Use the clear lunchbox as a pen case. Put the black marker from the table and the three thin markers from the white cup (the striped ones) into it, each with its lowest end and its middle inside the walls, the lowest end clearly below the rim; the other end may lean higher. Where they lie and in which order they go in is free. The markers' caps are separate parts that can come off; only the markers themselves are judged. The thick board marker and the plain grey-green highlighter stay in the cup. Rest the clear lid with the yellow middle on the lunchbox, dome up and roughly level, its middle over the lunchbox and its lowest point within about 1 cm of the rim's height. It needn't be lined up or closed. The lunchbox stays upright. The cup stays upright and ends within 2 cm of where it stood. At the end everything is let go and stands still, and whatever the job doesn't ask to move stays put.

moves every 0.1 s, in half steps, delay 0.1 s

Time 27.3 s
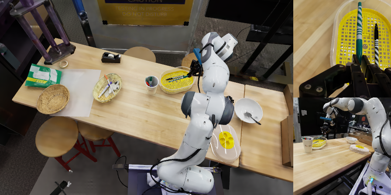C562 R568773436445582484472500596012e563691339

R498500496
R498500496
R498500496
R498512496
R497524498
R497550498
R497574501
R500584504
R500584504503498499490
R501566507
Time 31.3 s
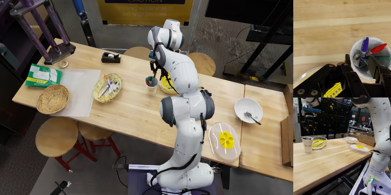C562 R515758420482588457409501542036e539681334

R476494498504476500500
R477494501504478500500
R479494500504480500500
R479494500504478500500
R477494501504478500500
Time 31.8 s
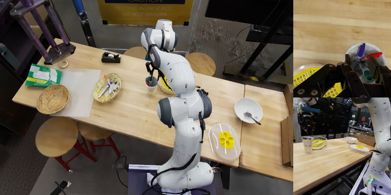C562 R512758419489589457404501527036e536681334

R478494502503482502500
R481494501503482502500
R483494502503482502500
R487494502503486502500
R489494503503490502500
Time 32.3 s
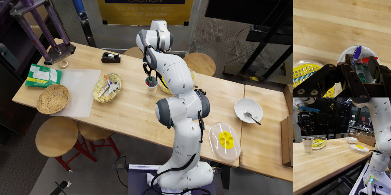C562 R509758418493590457402501518036e535681333

R493494505
R494494506
R494494506
R494494506
R495494504
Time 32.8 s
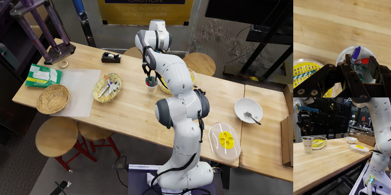C562 R508758418494590457401500514036e534681333

R496496502
hold
hold
hold
hold
R500508496500502500485
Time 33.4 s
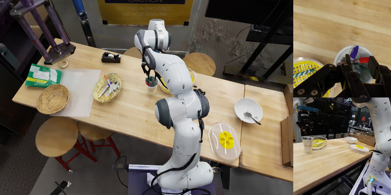C562 R507758419494591458401500513036e534681333

R498516487500502500485
R495532476500502500488
R493548464
R494554462
R495552460
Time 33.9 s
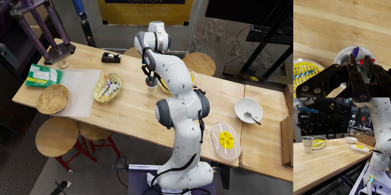C562 R507761417494590458401500513021e534681333

R498538467
R499526474
R500514479
R499506486
R498504487
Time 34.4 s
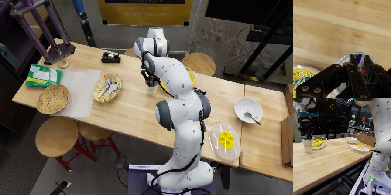C562 R507767414495590457401501513021e534679331

R499504490
R499506490
R498504492
R497502494
R498500496
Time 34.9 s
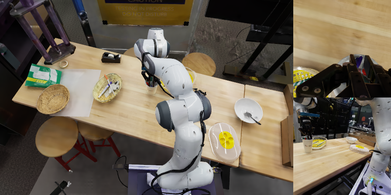C562 R507767413495591458401501513021e535678329

R497500498499502502479
R497500501499502502479
R496500502500502500482
R499500502500502500488
R501500503500502500488
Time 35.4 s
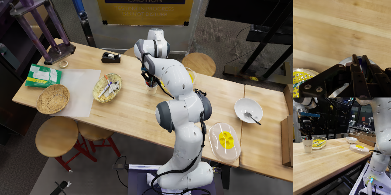C562 R506767412494591458401500514013e535677329

R501500503500502500488
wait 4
R498490496
R495478493
R492450482
R489422471
R489390459
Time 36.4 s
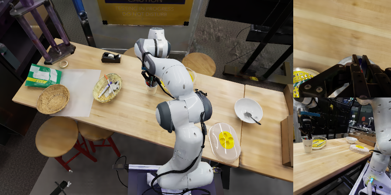C562 R506765412493591459401499514013e535676327

R486368453
R486350453
R484342456
R499360474502494497490
R514382492504488498490
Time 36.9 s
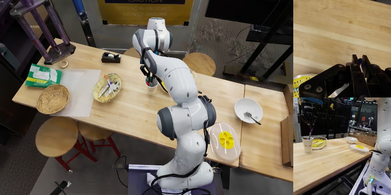C562 R505741405493591459401499514013e535670319

R540428518509476496490
R564466541512466495490
R566490542510468494490
R572508551511464497490
R576520560515460497490
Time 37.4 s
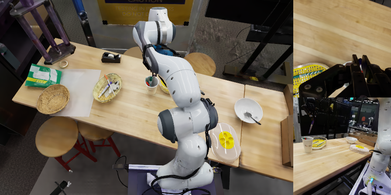C562 R511729407498594466400499502013e536669316

R567522556514464499490
R566536554514462499490
R568548550516460500490
R563548543514462499490
R565552539516460500490
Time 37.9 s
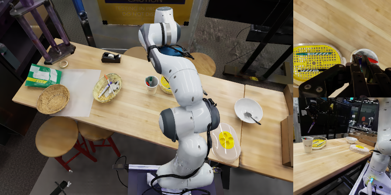C562 R522733417503597476402498481013e538669317

R569552537518456501490
R559540526516462500490
R561542526517458503490
R565546528519454504490
R551534520515462502490
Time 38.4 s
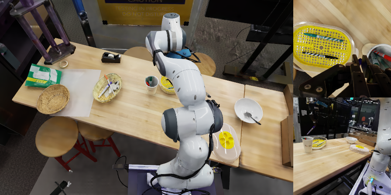C562 R531743425503599488408498461013e540668315

R554538519514460503490
R553540524517456507490
R555544529519448511490
R557548530520446514490
R555546529519446515490
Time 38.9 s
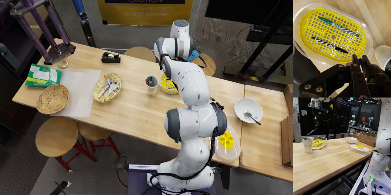C562 R541751431500600499421499439013e542667313

R550544529518444517490
R544540527517444519490
R540540530517444519490
R537540535516444521490
R536542539513444521490
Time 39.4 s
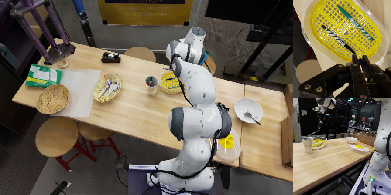C562 R550758435488599508441499419013e546667313

R533542539512442523490
R531540543512442523490
R528536548509442524490
R523532548507442525490
R520530546505442528490
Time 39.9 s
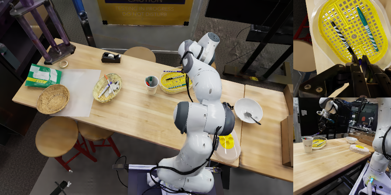C562 R558765439472596509468500405013e551670319

R520528546504440530490
R518528545502442529490
R516526544500448528490
R511522541501456523490
R509518537502462522490
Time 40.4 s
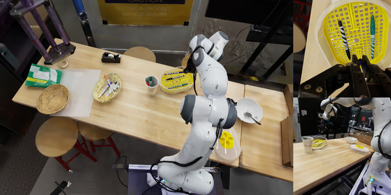C562 R562770442457590499499499400013e559680330

R507514532500466521490
R507512527500466521490
R508512526499470518490
R511514525500472516490
R512514523499474513490
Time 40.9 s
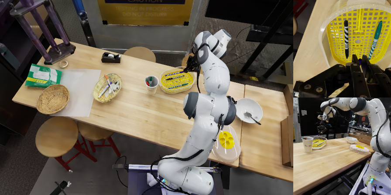C562 R564773445448585489518498402013e565692339

R511512518500478512490
R511510513501484507490
R511508509500488504490
R509504505501490503490
R508504502501490503490
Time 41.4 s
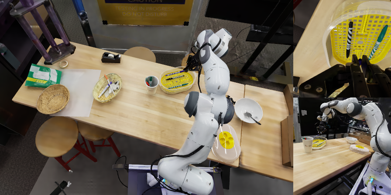C562 R564774447445582486524499403013e568700344

R507504499501492503490
R508504502502494501490
R509502505
R504496505
R501494503
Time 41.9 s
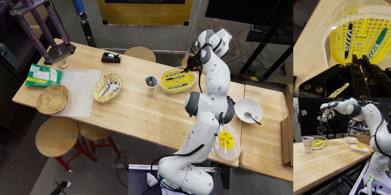C562 R565775447445582484528500404013e569702345

R499494502
hold
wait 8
R499514497
R499526497
R499552497
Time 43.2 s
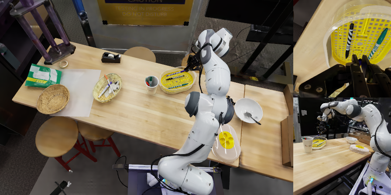C562 R565774448445582484528500404013e569703345

R500574500
R501582503
R501580503
R502560504
R501540505
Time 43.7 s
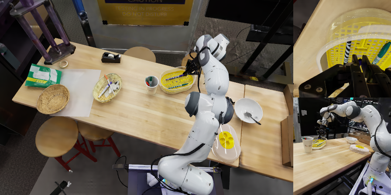C562 R565786447445581483528499404013e570705346

R503522506
R503510506
R503504506504500498514
R503504506504500498512
R503488506504500498512
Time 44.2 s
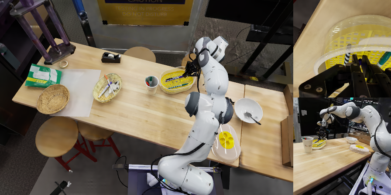C562 R565790447445581483528499404016e570706346

R503474506
R491442500
R480412495
R447400476502500497512
R417400460500500496512
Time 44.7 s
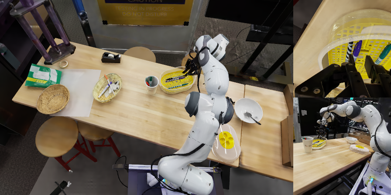C562 R564784448445582484529501404026e569703345

R400420445498502496509
R396438441497504494500
R402454442499506495500
R431470451499508497500
R434472453499508497500
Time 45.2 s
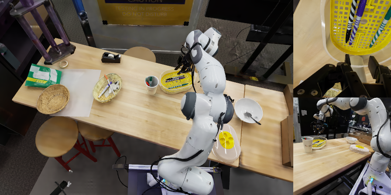C562 R549771442448584483532500405037e562690339

R433468455499510497500
R420464454501510498500
R436468463501510498500
R432466461502508497500
R429464459502508497500
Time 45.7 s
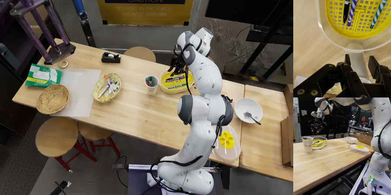C562 R536766435450585482533499406037e556680331

R418460458503508495500
R436466466502510497500
R433468464503510495500
R430472462503510495500
R420474459503508495500
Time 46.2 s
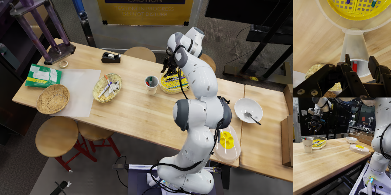C562 R524761429454587483533499406037e551674324

R434478467502508497500
R437482469505508496500
R447486472505508496500
R450490474505510496500
R454490476503510495500
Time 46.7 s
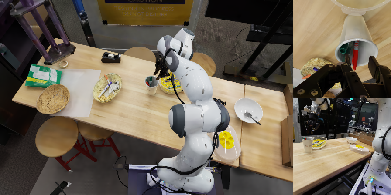C562 R513759424457589483534499406037e546670318

R461490480502510497500
R468490484504508498500
R475490488504508498500
R478492490504508498500
R478492490502508497500
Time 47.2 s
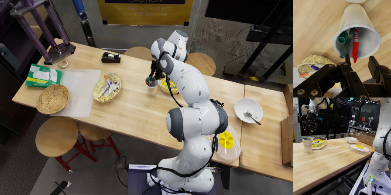C562 R507759421459590484534499406037e544668315

R477492492502508497500
R479492493502508497500
R484492496504508498500
R492492498504508498500
R497490498504508498500
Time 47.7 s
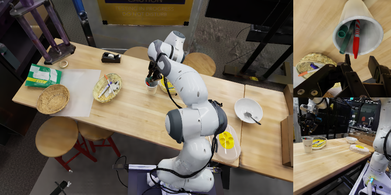C562 R503759419459590484534499406037e543667314

R498490499503508499500
R498490499501508498500
R497490501501508498500
R497492501501506498500
R497494498
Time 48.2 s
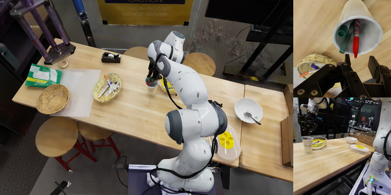C562 R503759419460590485533499405037e542667313

R497496498
hold
hold
hold
hold
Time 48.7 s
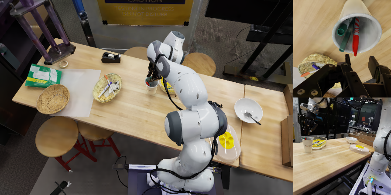C562 R503758419460591487531499405037e542666312

R496510502502494501485
R495520501502490501485
R493532501501486503488
R490538501501484503500
R491540504501484503500
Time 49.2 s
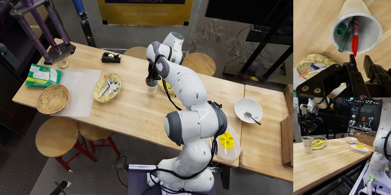C562 R502759418461591486532499405021e542666312

R492538507502486501500
R493532508502488501500
R494528506502490501500
R495526504502490501500
R497526505502492501500
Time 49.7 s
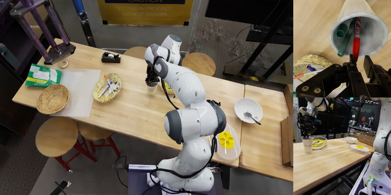C562 R500764418460590484536499407021e542667314

R497524505500492500500
R497522505500492500500
R498518508502492501500
R499516506502492501500
R501514507502492501500
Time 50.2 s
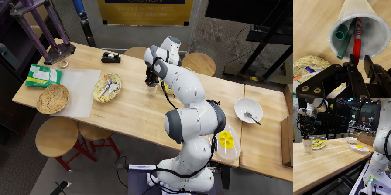C562 R500766417460590484536499407021e542667314

R501510507502492501500
R501510507502492501500
R501508507500494500500
R501506507
R501502507
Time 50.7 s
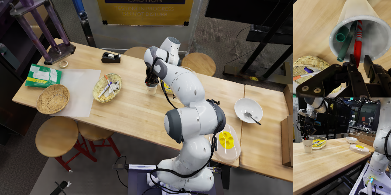C562 R500767417461591484538500408021e542668315

R501502507500498500479
R500502504500500500479
R499502502500500500482
R500500500500500500488
R500500500500500500488
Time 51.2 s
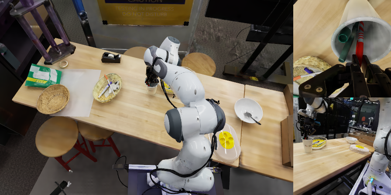C562 R500768418461591484539500408013e542668316

R500500500500500500488
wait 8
R498488499
R494478499
R486446497
R479416493
R474380490
R472354484
R472334480497506498490
